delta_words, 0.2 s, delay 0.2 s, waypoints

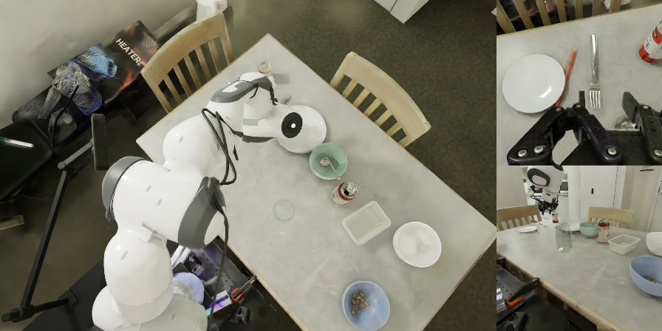R 8 986 507, -32 77 56, 88 2 48, 51. Camera 1107, -1 96 28, 100 1 0

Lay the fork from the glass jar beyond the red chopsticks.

R right 1 up 4 away 1 tipaway 0 close 1
